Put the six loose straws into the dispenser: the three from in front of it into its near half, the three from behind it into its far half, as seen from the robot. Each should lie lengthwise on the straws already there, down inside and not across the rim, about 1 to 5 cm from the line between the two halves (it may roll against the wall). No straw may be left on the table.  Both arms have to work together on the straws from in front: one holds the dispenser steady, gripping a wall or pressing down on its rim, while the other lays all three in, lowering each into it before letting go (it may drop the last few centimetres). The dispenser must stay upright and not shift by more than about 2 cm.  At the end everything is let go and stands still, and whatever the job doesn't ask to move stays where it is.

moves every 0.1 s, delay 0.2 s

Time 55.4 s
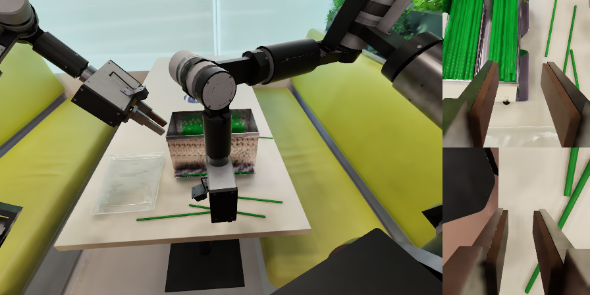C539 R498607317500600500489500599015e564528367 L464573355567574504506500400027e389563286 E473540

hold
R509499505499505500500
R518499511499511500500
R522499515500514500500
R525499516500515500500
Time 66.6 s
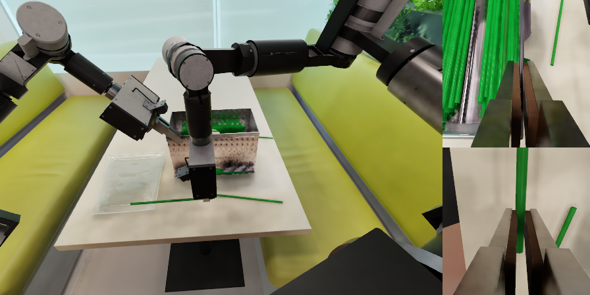C539 R491603327500600500491500600004e564530368 L473582355567574504506500400002e389563285 E473540

R535456504500502500496
R534456505
R531458514
R528461522500501500496
R519471533
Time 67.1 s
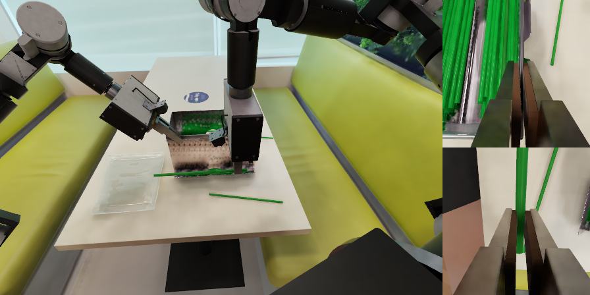C539 R510578330501600500493500600004e582519368 L473582355567574504506500400002e389563286 E473540

R510480543
R503490546
R498497546
R496501545
R495504543
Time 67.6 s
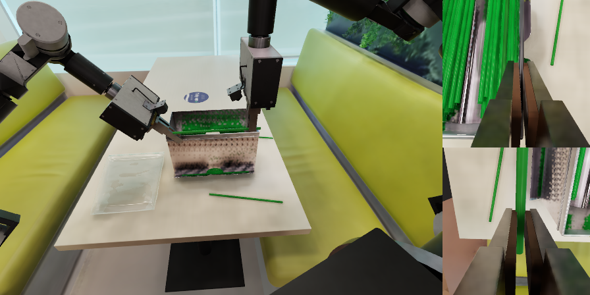C539 R516569350501600500494500600004e593518369 L473582355567574504506500400002e389563285 E473540

R495518528
R496531512
R498535504
R499535501
R499533500
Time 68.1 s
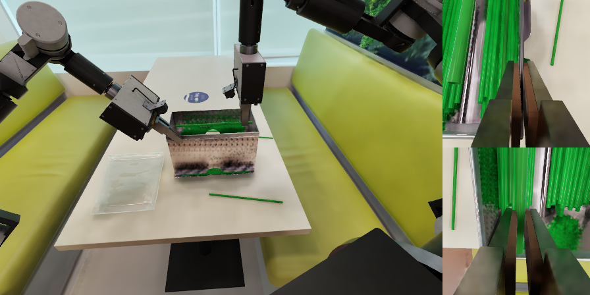C539 R514578365500600500494500600004e593525372 L473582355567574504506500400002e389563285 E473540

R498533500
R499527500
R501520499
R501511500500501500514
R500504500500501500510e500506502
